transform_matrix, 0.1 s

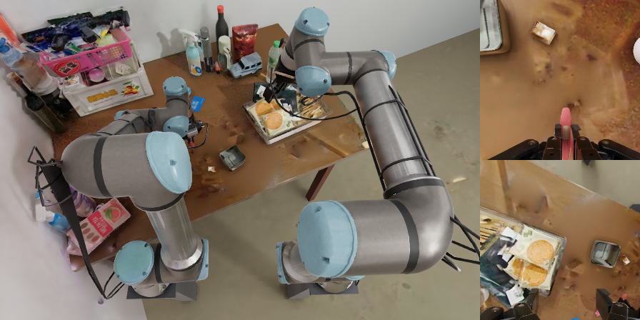R 500 -119 338, 18 18 -97, -71 70 0, 68. L 509 204 64, 0 0 -100, -43 91 0, 13. Camera -152 8 1055, 49 -1 -87, -2 -100 0
right matrix: -0.679 -0.713 0.175 0.500 -0.690 0.702 0.179 -0.119 -0.250 0.001 -0.968 0.338; gripper: 0.068
left matrix: -0.905 -0.425 -0.002 0.509 -0.425 0.905 -0.001 0.204 0.002 0.000 -1.000 0.064; gripper: 0.013

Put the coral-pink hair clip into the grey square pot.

right matrix: -0.680 -0.712 0.177 0.500 -0.689 0.702 0.179 -0.119 -0.251 0.000 -0.968 0.338
left matrix: -0.999 -0.044 -0.002 0.467 -0.044 0.999 -0.001 0.088 0.002 0.000 -1.000 0.077; gripper: 0.000
